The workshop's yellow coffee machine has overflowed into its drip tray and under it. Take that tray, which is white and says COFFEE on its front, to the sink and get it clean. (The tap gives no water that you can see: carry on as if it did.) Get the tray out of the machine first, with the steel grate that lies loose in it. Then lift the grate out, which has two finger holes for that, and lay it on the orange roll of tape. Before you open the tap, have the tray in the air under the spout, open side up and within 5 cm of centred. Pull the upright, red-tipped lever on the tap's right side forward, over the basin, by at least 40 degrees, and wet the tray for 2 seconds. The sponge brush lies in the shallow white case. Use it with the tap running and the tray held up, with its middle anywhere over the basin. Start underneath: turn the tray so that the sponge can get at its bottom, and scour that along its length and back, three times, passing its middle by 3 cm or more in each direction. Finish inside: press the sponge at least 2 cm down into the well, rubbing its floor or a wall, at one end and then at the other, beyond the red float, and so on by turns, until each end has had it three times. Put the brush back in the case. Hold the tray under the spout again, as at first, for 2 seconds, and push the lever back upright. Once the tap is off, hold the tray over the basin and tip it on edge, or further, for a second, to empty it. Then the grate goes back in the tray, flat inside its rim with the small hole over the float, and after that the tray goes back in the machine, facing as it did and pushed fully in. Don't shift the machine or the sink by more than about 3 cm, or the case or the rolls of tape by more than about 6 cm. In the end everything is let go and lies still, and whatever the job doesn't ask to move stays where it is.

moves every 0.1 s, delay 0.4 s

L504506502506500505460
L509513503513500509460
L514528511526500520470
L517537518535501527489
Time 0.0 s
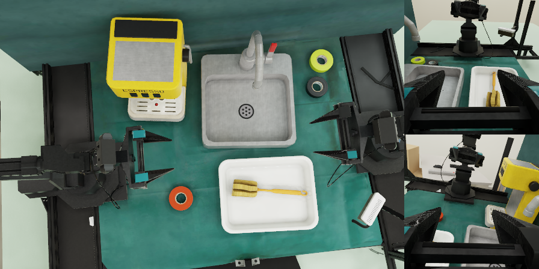C580 R566731286401500489490490599067 L479736279600496508508495400067

L514543526540503532500
L510545530540505534500
L503545534539508536500
L499543537538509537500
L492542541534511538500
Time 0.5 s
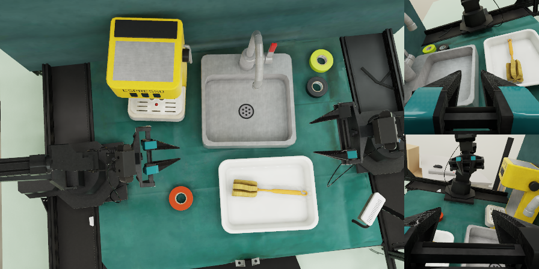C580 R566731286401500489490490599067 L483749283597521509502531405023

L488539543533512539500
L482536546529513540500
L479532547529516541500
L474528550525516543500
L471525551523517544500
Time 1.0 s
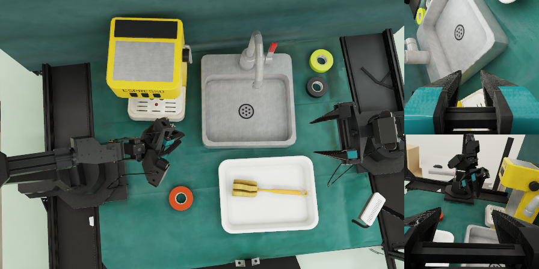C580 R566731286401500489490490599067 L482770298573565523456570443023

L468519550520517543500
L466515548517517542500
L473506536512510531500
L480499525508505519500
L491495513504502508500
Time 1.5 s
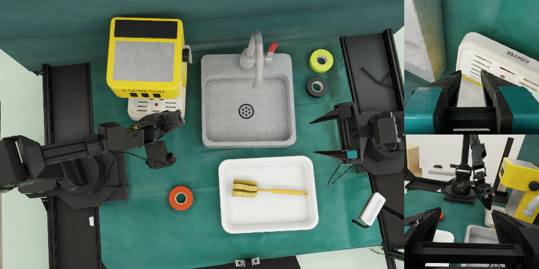C580 R566731286401500489490490599067 L474785315532586539410541484023

L498494508502500502500
L500494505
L501494504
L501494504
L501494504
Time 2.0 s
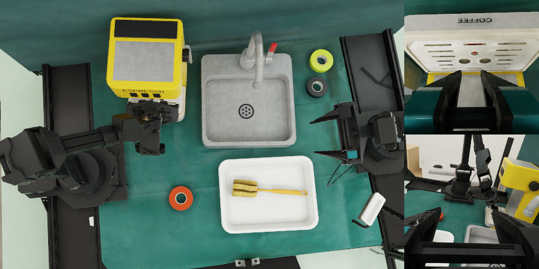C580 R566731286401500489490490599067 L463791328502586551400499504023

L501496503
L501496502
L501496501
L500498501
hold
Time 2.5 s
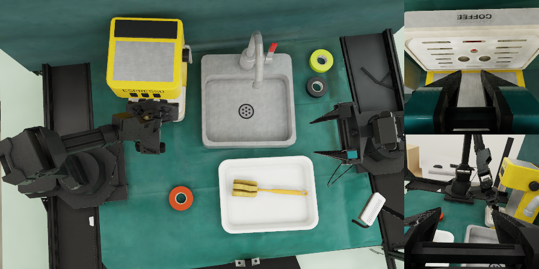C580 R566731286401500489490490599067 L463790329501586551400499504023

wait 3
L499504502
L498508505500500501500
L495515510
L493521513
L494521510
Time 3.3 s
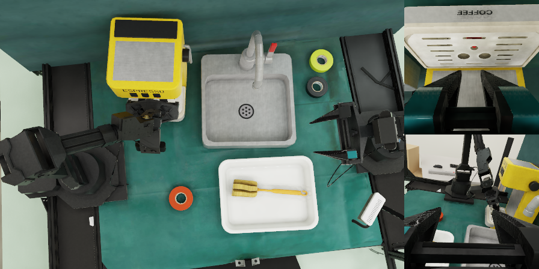C580 R566731286401500489490490599067 L463789329501585552400499504023

L495520505
L497517500499499501500
L496515498
L494511495
L493509493
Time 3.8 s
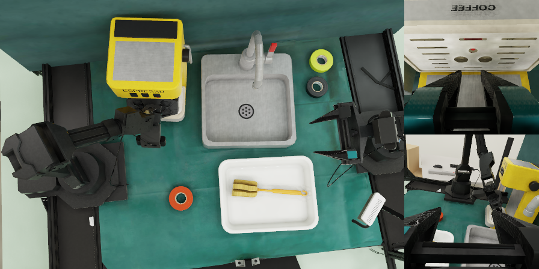C580 R566731286401500489490490599067 L463794335502585553400500503023

L492511481
L492512470497499502500
L494511459491501502500
L496508455487502502500
L495508452481500502500
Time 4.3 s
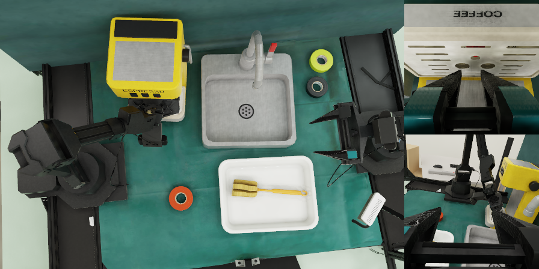C580 R566731286401500489490490599067 L464796335502584554400501502023

L495508451477500501500
L495507451474499501500
L497505452474498501500
L497504453475497501500
L497503454477497501500
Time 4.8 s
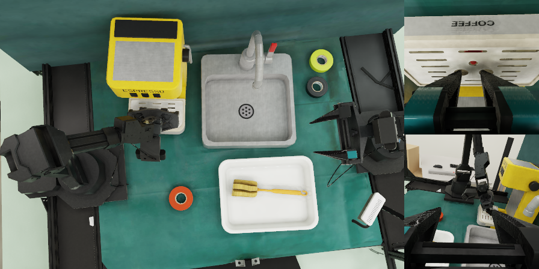C580 R566731286401500489490490599067 L463798320502592540400500504023

L496503456483497501500
L495502456488497501500
L495503457493500501500
L494504458496501502500
L494505469498501503500
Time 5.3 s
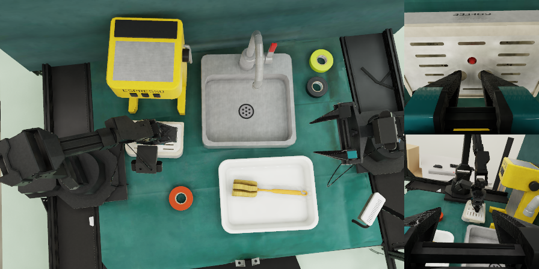C580 R566731286401500489490490599067 L462800302500600506400500503023

L494505479498501503500
L493505489498501503477
L493505493499500502477
L492505494499500502489
L492505495499500502489
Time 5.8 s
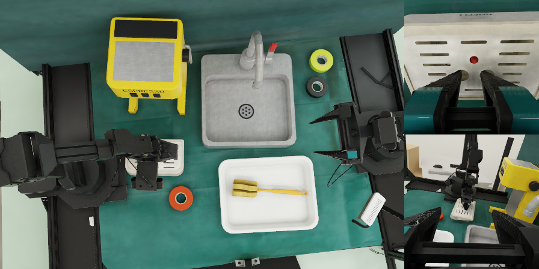C580 R566731286401500489490490599067 L463800287501600499400501503023

L493505495499500502489
L494505495
L493505495499500503490
L495503496
L496501496
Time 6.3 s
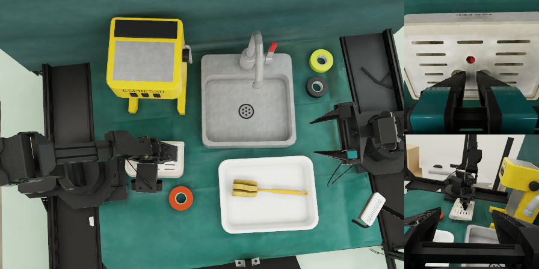C580 R566731286401500489490490599067 L462800286501600499400501503011

L498490497499501500490
L502478499500500498490
L501474500500500499490
L501474500500500500490
L501483500
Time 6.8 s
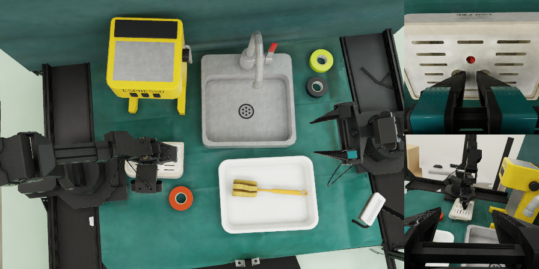C580 R566731286401500489490490599067 L462800286501600498400501503011

L503490500500500500490
L505494501
L506495501
L506496502
L506496502
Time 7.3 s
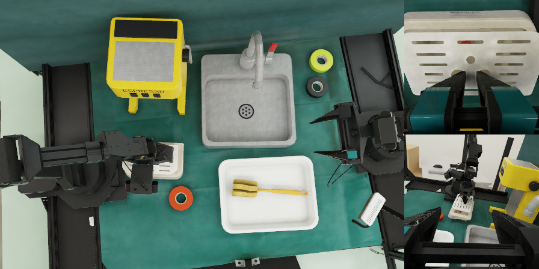C580 R566731286401500489490490599067 L459793285498600498400498503011

L506496502
L506497502
L503498501
hold
hold
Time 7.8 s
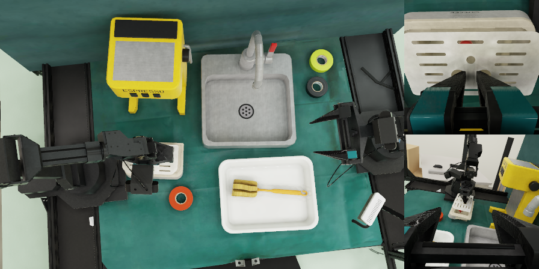C580 R566731286401500489490490599067 L460792285498600498400498503011

hold
L510500495
L519500490500498500490
L535501471501499499490
L545502455
L545504440502502499490
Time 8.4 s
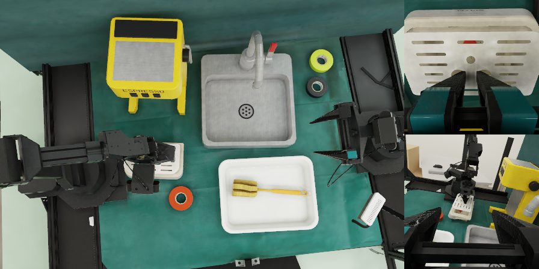C580 R566731286401500489490490599067 L461791285499600498400499503011

L540506434502502498490
L524515443502503499490
L512523454502504500490
L506525474501503499490
L504523489
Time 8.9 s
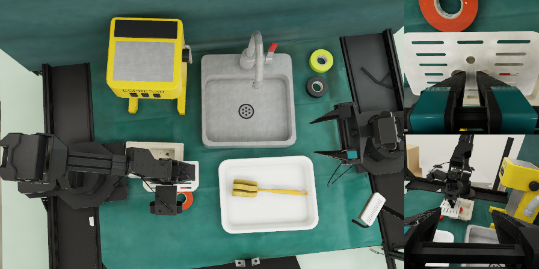C580 R566731286401500489490490599067 L475792272499600499400499500011

L504515497499501498490
L501509499499500498490
L498504501
L496503502
L496502502
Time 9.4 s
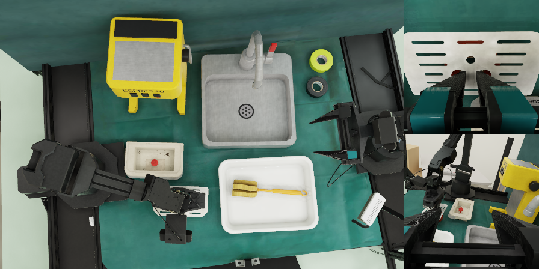C580 R566731286401500489490490599067 L482801253500600500400500503011

L495502502
L495502502
L495502502
L495502502
L495502502
L495502501
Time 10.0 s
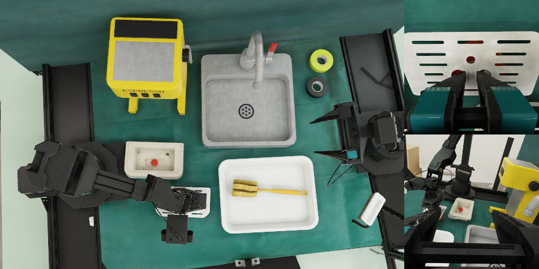C580 R566731286401500489490490599067 L484803252503600499400503504011

L495502502
L495502502
L495502502
L495502502
L495502501501500501514
L495502502501500501512
L495502502501500501509
L496502501
L496501501
L496501502
L497499501
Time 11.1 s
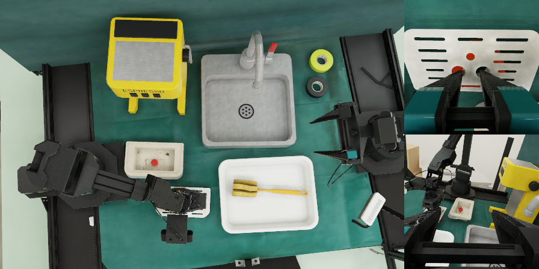C580 R566731286401500489490490599067 L484803253503600499400503503021

L498498501500500500500
L495485503499497498500
L492474504498494497500
L483469511495479491517
L473472520492465487517
L469478524488457484509
L470484524486454482500
L470491522483452481500
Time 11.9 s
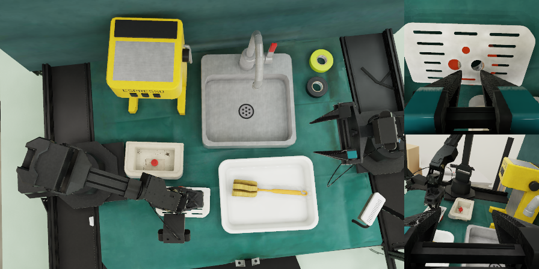C580 R566731286401500489490490599067 L481798254505600499400504497026

L470496521482453480500
L472502519481454480500
L473506518479454480500
L479508516480459482500
L484509515481464483500
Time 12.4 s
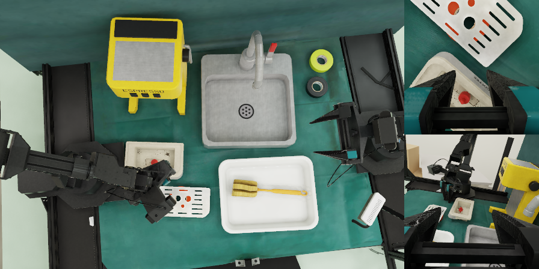C580 R566731286401500489490490599067 L465791264533594491429519432039

L493505510488477489500
L499501506494489494500
L501500502498497498500
L501500501
hold
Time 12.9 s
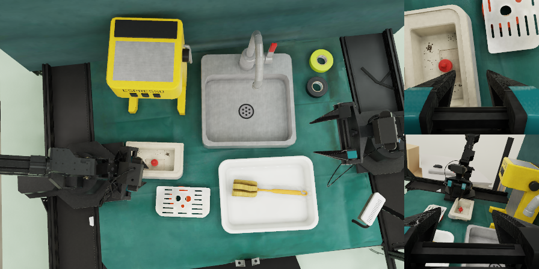C580 R566731286401500489490490599067 L454794271563577495489503401039

hold
hold
L499506500500500502500
L497511500500500503500
L496516501
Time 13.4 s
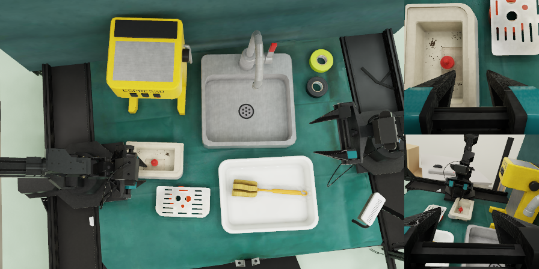C580 R566731286401500490490490599067 L453794272566575496496499400039

L496520502501500502500
L496521503501498502500
L496521503501498502500
L499517501502499501500
L501514500502500499500
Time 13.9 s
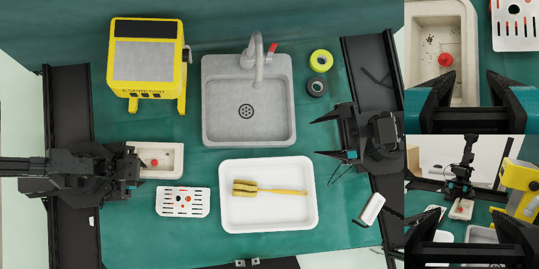C580 R566731286401500489490490599067 L452798272564576496495499400039

L503507498501501497500
L504501498500501496500
L501501498500501498461
L499501499500501500461
L498501498500501500476
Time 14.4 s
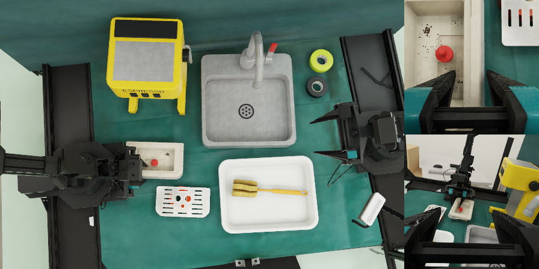C580 R566731286401500489490490599067 L453805273564577499497501400039

L498501499500501501481
L499501499500501501481
L498501499500500501481
hold
hold
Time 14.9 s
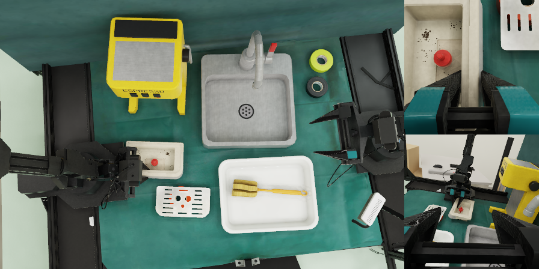C580 R566731286401500489490490599067 L454805273566575499498501400020

hold
hold
R496499508501503500475 L502498499500500499490
R493499517503505501475 L503497500500500498490
R485497540505511500485 L511481499500501493490
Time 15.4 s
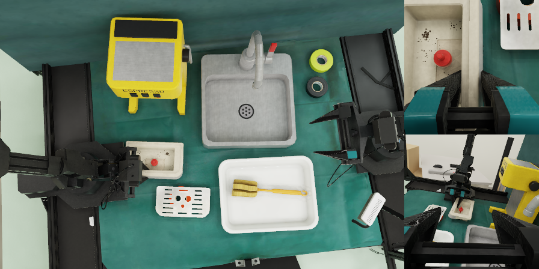C580 R566731286401500489490490599067 L453805273566575499497501400020

R478497559507516500500 L519465500500501489490
R476502572507516496500 L521448501499501492490
R478508574505514492500 L521436502499501497490
R483517574502511488500 L528442507500500503490
R486524571499509486500 L537452510500499507490
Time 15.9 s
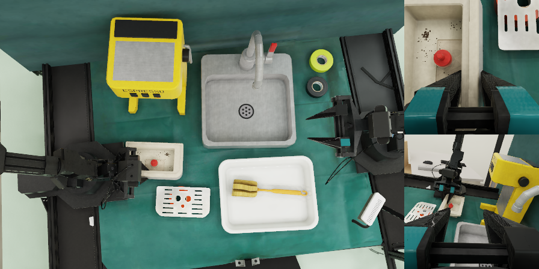C580 R562733295400502499499488599043 L454803272568574498497501400020

R492529569495507486500 L555461517500497504490
R496533568492505485500 L569465521500497500490
R503537565490504484500 L577472528500496497490
R508540563489504484500 L579477532500495496490
R512532551490503487500 L579485537500495495490
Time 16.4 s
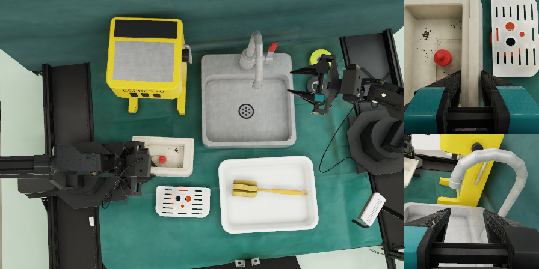C580 R554742328404520520517485597043 L464784274564577497497499400020

R514523539492503491500 L578491539501495495490
R509508521496501496500 L575499544501494495490
R504498509 L572503546501495494490
R499492503 L566508549502494494490
R498491502 L562511551502494494490
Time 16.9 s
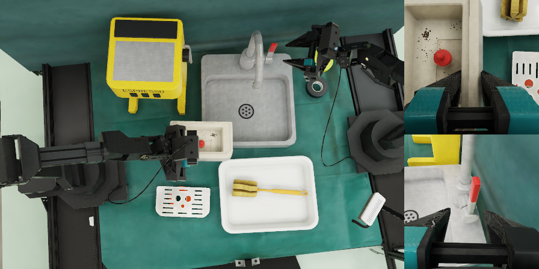C580 R557761355413546520522499598043 L494779285561579499502498400020

R498490503 L546505541502495494490
R498490503 L531496533502496493490
R498492502 L519487521503497494490
R499493501 L513482513503498494490
R500494501 L511479508503499494490
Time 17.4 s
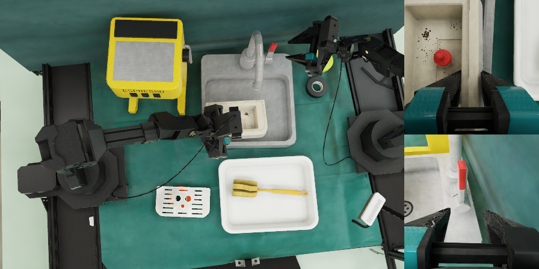C580 R560764358415550518522501598043 L519790302561579504509498400020

R500496500 L510480507502500494490
R500497500 L510480506502500494490
L510479506502499494490
L507482506502499495490
L504485504502500496490
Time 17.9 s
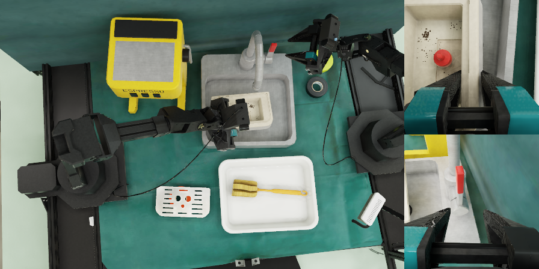C580 R559762358415549519522501598043 L523793307561579506511499401020

L502489503
L502492502
L501496500
hold
hold
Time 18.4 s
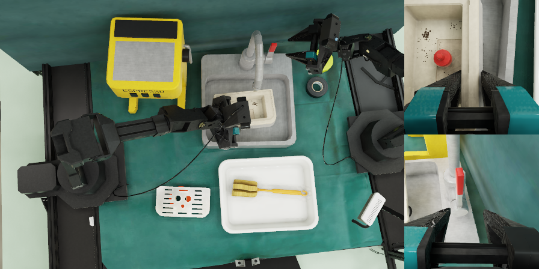C580 R559762358415548519522501597043 L525789309564576507512499401020

hold
hold
R495500501
R490500502
R479501500
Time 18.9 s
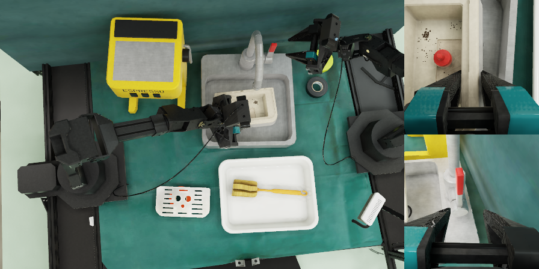C580 R559762358415548519522501597043 L526788309565575507512500401020

R470504498
R467505496
R469505495
R480506490506500500481
R489505485512500500481
R497510481517500499490
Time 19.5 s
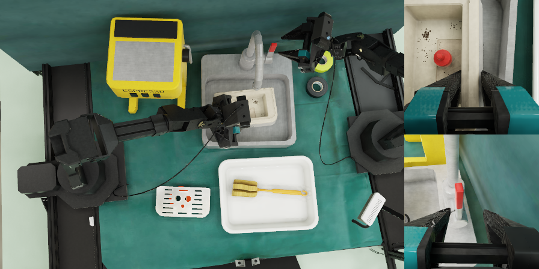C580 R552760359414547520523500597043 L526788309565575508511500401020

R501510478520500499500
R502512478519501498500
R502515477517501498500
R502521476518500498500
R502526475519500497500
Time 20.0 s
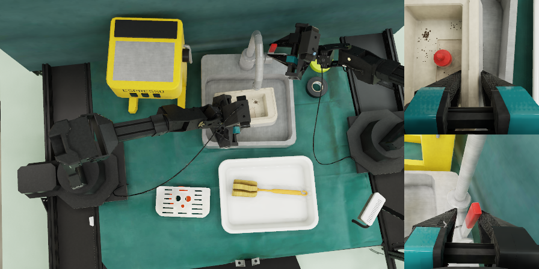C580 R545761356414544527523485596025 L526788309565575508511500401020

R501531475522500497500
R501533476526500497500
R500521481520500500500
R499508485513499503500
R500504490506499502500
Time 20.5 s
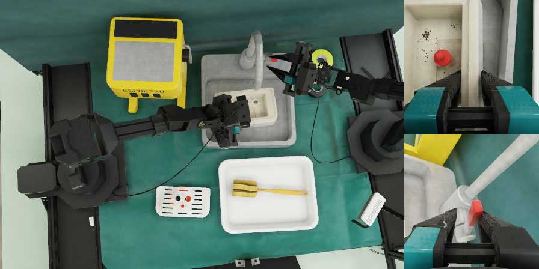C580 R546767347415531542521447582025 L526788309565575508511500401020

R501505492503498500500
R502508494
R502509495
R502510495500498497500
R503510495500498497500
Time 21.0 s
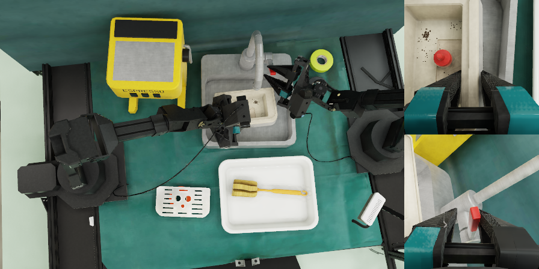C580 R544770342415517549524430567025 L526788309565575508511500401020

R502508496
R501506497
R501504498
R501502499
hold
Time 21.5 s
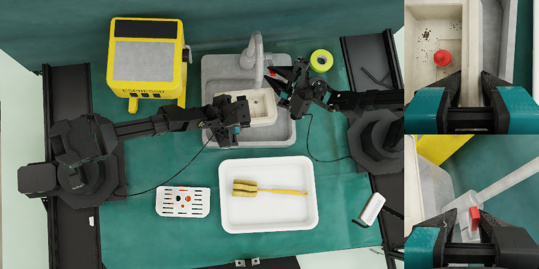C580 R544771342414517548523429566025 L526788309565575508511500401020

hold
hold
hold
R499496501497500501500
R498490502495500502500
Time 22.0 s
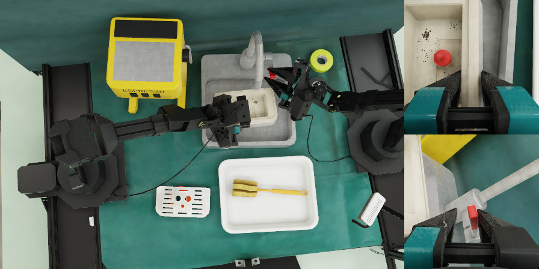C580 R545772341414518548522429566025 L526788309565575508511500401020

R506491502494500502507
R515493502495501501507
R526493498496499501505
R533490493497497502500
R519492469490490500500
R501496446483484496500
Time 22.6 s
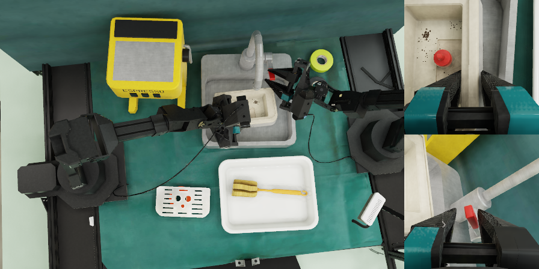C580 R546773340414523545520433571029 L526788309565575508511500401020

R498503422479480488500
R504508410479480481500
R521505423485489478500
R533500440492498477500
R532493465496504483500
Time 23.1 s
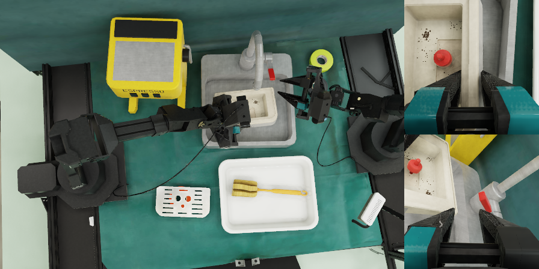C580 R554772327410534529508448585031 L526788309565575508511500401020

R520481490502511495500
R505477504507509503500
R508467508510514506500
R501476490502515502500
R492487471495513499500
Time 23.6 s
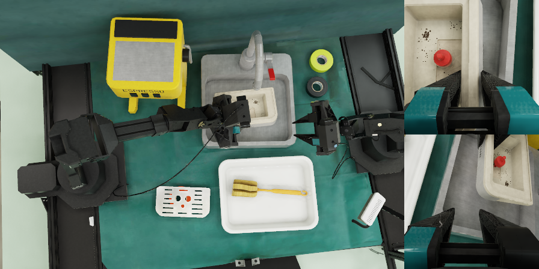C580 R566775300425565511489471595031 L526788309565575508511500401020

R483508446487507494500
R480523429482503490500
R486533419482502488500
R492537416482502487500
R500532426486502489500
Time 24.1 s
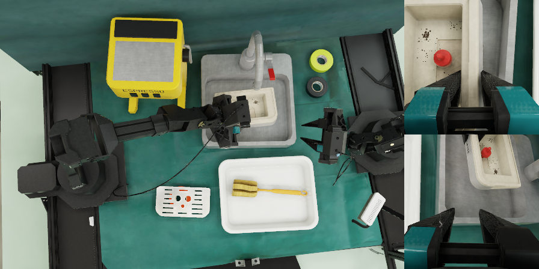C580 R568770294430566527510472595031 L526788309565575508511500401020

R505525437489501492500
R503511461493500496500
R500501479496499499500
R496496491
R495494493
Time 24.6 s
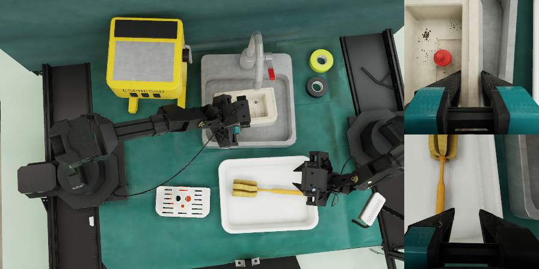C580 R565786263445583511512494599031 L526788309565575508511500401020

R495494494
R495494494
R495494494
R495494494
R496495496
